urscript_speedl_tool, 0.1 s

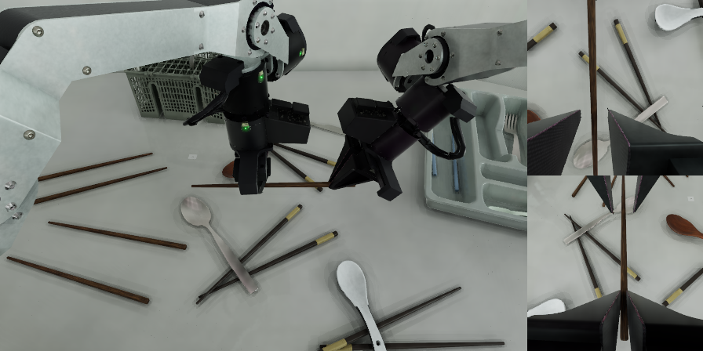R 108 372 347, -54 84 -1, -2 -1 100, 6. L -11 363 344, 8 100 0, -1 0 -100, 25. Camera 467, 0 72 70, 100 0 0

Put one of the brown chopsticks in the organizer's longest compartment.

speedl(in_tool([-0.066, 0.000, -0.050, 0.00, 0.00, 0.00]), a=5) # right
rq_move(255) # right
speedl(in_tool([-0.067, 0.007, -0.080, -0.02, -0.01, 0.00]), a=5) # left
rq_move(180) # left
